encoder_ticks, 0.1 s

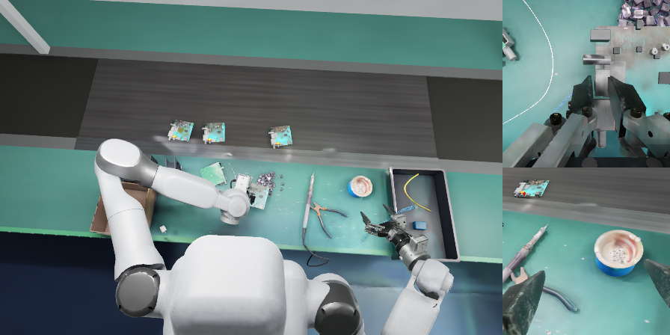R joints -109 65 86 114 23 -25 -59, 302 -452 160, 76 32 -57, 37 -93 -2, 88. L joints 155 66 -92 -121 -136 -7 -70, 354 12 64, 36 -8 -93, -21 -98 0, 15. Camera 62 -25 1263, 32 2 -95, 6 -100 0
812,2788,3029,3344,2308,1764,1375,88,3815,2801,998,671,496,1974,1257,15

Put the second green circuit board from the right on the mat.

812,2788,3029,3344,2308,1764,1375,88,3864,2879,1001,612,507,1779,1130,0
